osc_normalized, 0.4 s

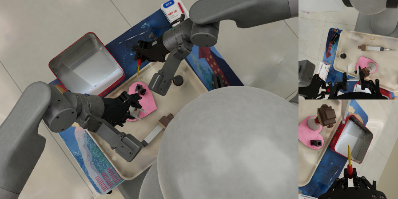R 344 -68 252, 28 51 -81, 67 50 54, 9. L 227 38 332, -27 -50 -82, -28 86 -43, 26. Camera 107 74 1241, 13 -9 -99, -59 -81 0

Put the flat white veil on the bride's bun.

[-0.012, 0.109, -0.233, -0.275, -0.200, 0.076, 0.92, 0.156, 0.200, -0.055, 0.073, 0.252, 0.264, 0.43]
